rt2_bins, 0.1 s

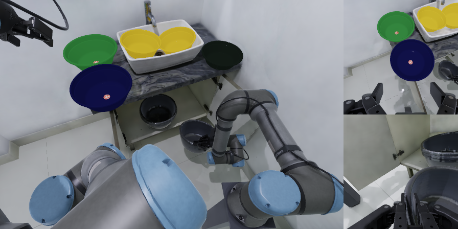R 442 -208 436, 21 85 -48, 91 -35 -22, 16. L 374 369 1237, 49 1 -87, 0 -100 -1, 88. Camera -108 4 1555, 58 -4 -82, -4 -100 3

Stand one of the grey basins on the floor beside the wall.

0 127 114 100 127 122 128 255 128 128 128 128 128 128 0
